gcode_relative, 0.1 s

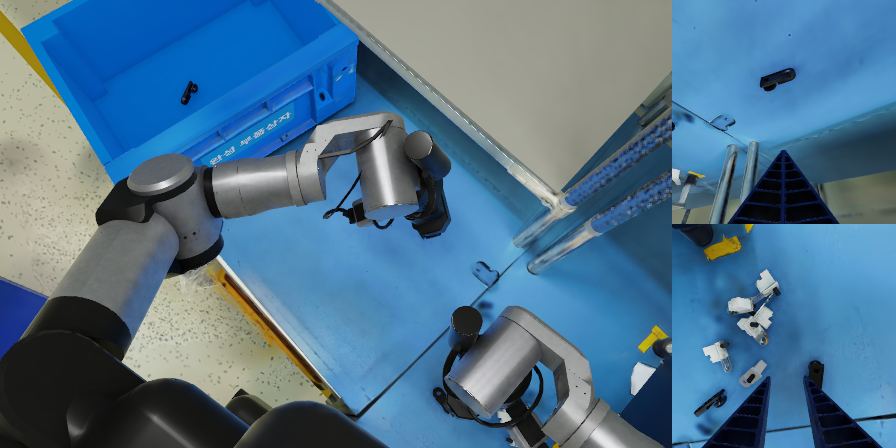R 268 -174 62, -9 -26 -96, -94 34 0, 35. L 490 36 105, 27 -26 -93, 70 72 0, 0. Camera 166 25 1012, 21 15 -97, 56 -83 0

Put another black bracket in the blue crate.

T1 G91 G1 X0.0 Y0.0 Z0.0 A0.0 B0.0 C0.0 S35.5
T2 G91 G1 X-5.9 Y0.9 Z-9.7 A1.0 B1.7 C3.0 S33.0
